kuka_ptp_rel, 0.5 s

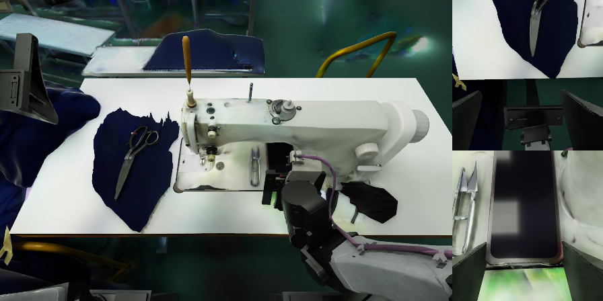R joints 32 83 7 47 30 16, 283 -164 19, 91 -2 -42, -3 -100 0, 78. L joints 12 86 109 -88 6 10, 272 295 298, 43 -2 -90, 0 -100 2, 87. Camera 52 -19 558, 52 1 -86, 1 -100 -1

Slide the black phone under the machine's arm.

R: PTP_REL {A1 -0.13, A2 0.66, A3 0.28, A4 0.54, A5 -0.01, A6 -0.08}
R: GRIP(36.5)
